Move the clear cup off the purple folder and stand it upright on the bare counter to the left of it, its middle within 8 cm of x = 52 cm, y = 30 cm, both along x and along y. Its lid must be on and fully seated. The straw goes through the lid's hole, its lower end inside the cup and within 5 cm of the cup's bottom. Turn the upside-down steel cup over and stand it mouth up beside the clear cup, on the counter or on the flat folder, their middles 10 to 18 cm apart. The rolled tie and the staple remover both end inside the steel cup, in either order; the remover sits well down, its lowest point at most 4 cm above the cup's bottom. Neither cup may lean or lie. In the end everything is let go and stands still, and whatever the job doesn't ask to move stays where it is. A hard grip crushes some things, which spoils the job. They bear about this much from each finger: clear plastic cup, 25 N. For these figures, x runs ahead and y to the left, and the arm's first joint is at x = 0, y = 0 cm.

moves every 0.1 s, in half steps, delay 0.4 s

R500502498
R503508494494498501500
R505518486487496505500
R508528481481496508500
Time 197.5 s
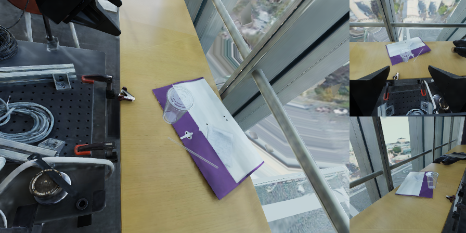C552 R488542330577562511514501401087

R509538471475496511500
R508546465468492513500
R506554458464490516500
R505558452462488520500
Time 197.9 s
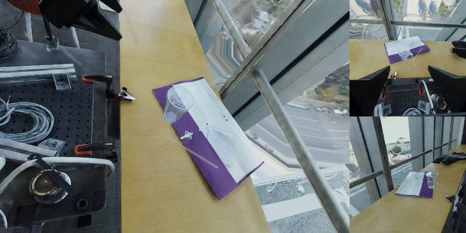C552 R489544328576565509515496401086

R503562448461486524500
R500568444461484526500
R494570443459480530500
R488572440458478534500
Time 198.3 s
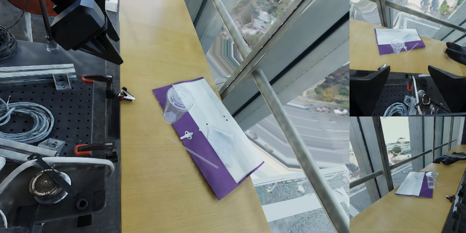C552 R490554321569573498523477405086

R482570440460476536500
R478570439464474538500
R474566439468472541500
R470566441469470543500
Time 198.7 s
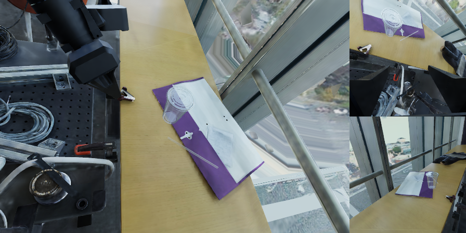C552 R489568310554583485541458419086

R467562446474470541500
R463558450477470542500
R461554452481472542500
R460548456486472541500
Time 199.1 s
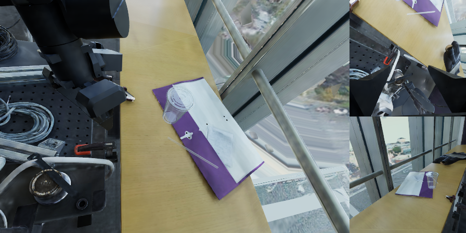C552 R484582298535590473566456440086

R460544462488474539500
R463538468490476535500
R467532472493478531500
R470526477497480528500
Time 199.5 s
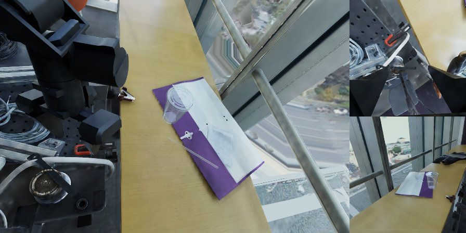C552 R476593288515593465588471461086

R476520481498484522500
R483514488498490516500
R491510493499494508500
R496504498
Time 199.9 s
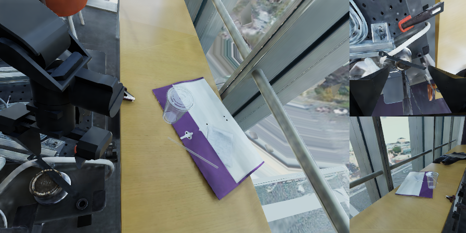C552 R469600282499592461597492478086

hold
hold
hold
hold
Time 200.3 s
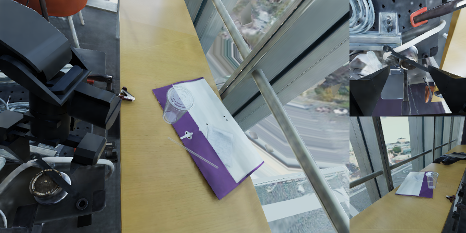C552 R466603279493591460599501484086

R502498500
R504498500
R506498501
hold
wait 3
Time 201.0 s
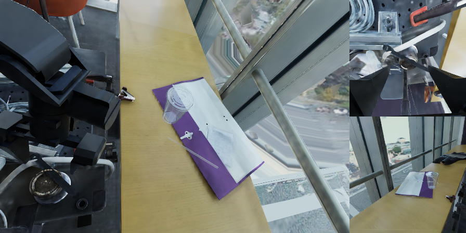C552 R466602279493591460599501485086

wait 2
R499518490500502498500
R495556467500504498500
R487586452500506500500
R486572460
R492536483
R498508496
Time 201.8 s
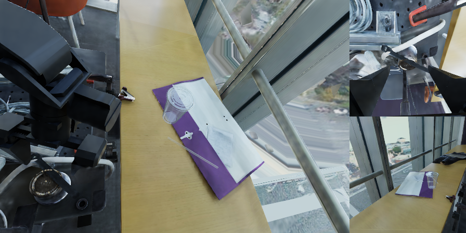C552 R466605278493592460599500484086

hold
hold
hold
hold
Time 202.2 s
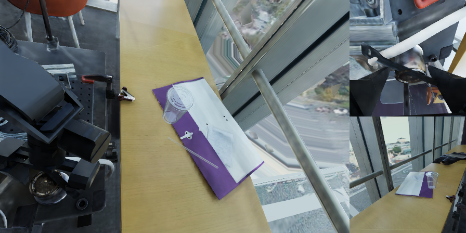C552 R464616272493592460598500482086

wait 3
R500500502500500500460
R500498500500502500460
R498500500500500500460
R502500498500500500460
R500502500500500500460
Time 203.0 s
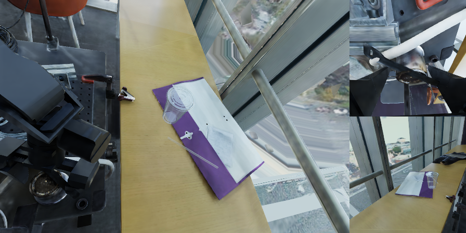C552 R464616272492592461598500482079

R500500500500500500460
R500492502
R500484500
R500470500
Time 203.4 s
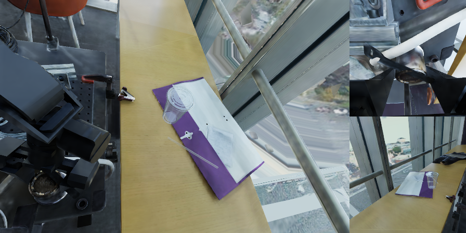C552 R464616272492592461598500482060

R500462500
R500432500
R500408500
R519394514
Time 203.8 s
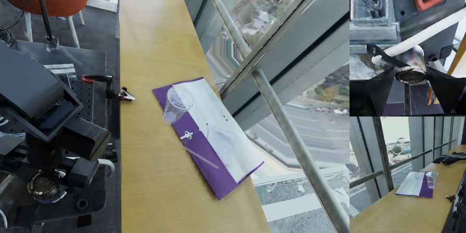C552 R464614272492592461598500482060

R531398529
R526438521
R510478505
hold
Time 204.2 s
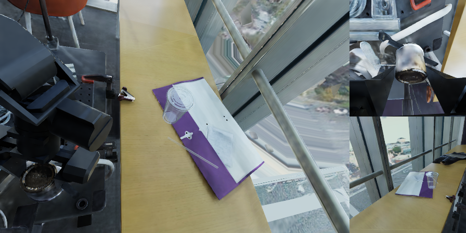C552 R465600272492592461598501482060

hold
R500502500500502498490
R510508503501504494490
R518516504503510486490
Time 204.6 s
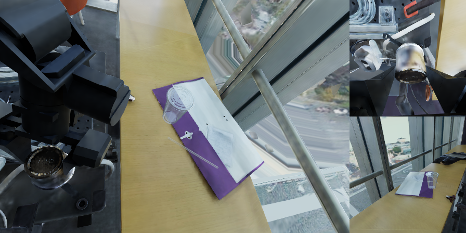C552 R468590275492592461598500482060

R529522509506514479490
R537530512509518473490
R545534513511522469490
R551538515514524465490
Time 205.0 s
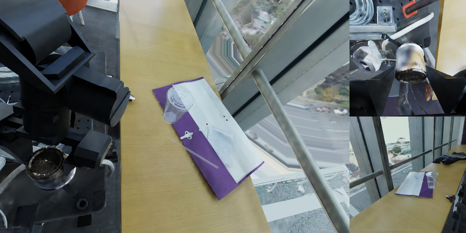C552 R469591275494592461598498480060

R556538520516526461490
R558538522521528458490
R562536525525530456490
R561532529527530455490
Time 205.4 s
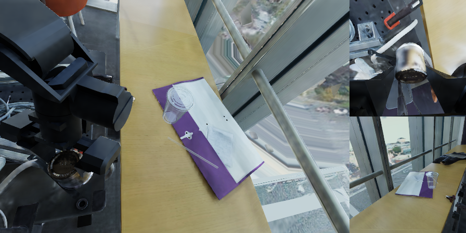C552 R477597278507594466592481466060

R559528530531528455490
R557524532533526455490
R557518534535526455490
R550512537539524458490
